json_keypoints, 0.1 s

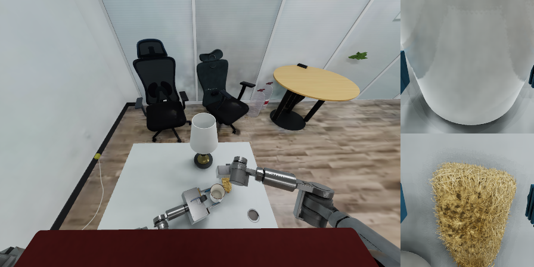R 369 -158 56, 20 1 -98, 1 -100 -1, 74. L 268 -74 30, 40 -85 -34, -90 -43 0, 74. Base. Camera 54 -5 798, 67 0 -75, -1 -100 -1
{"right": {"points": [344.9, -159.1, 174.0, 368.6, -110.8, 56.9, 369.8, -204.4, 56.0]}, "left": {"points": [220.4, 27.8, 70.3, 226.0, -94.4, 29.8, 311.0, -54.2, 29.5]}, "base": [0.0, 0.0, 0.000]}

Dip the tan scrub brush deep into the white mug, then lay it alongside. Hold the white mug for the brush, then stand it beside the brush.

{"right": {"points": [347.7, -162.1, 201.1, 371.7, -113.9, 84.1, 372.9, -207.9, 83.3]}, "left": {"points": [209.9, 52.1, 77.5, 215.7, -70.2, 37.3, 300.6, -30.0, 36.9]}}
